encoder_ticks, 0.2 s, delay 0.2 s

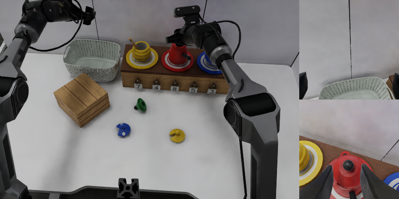R joints 21 124 -116 -3 37 1, 574 -99 236, 71 26 -65, 34 -94 0, 32. L joints 1 117 -114 -13 36 20, 597 249 298, 81 -17 -56, -24 -97 -5, 99. Camera -205 -59 891, 61 5 -79, 9 -100 0
2291,3456,723,2016,2473,2063,32,2058,3377,746,1895,2452,2274,99

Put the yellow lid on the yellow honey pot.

2331,3273,1092,2227,2245,1985,32,2058,3377,746,1895,2452,2274,100
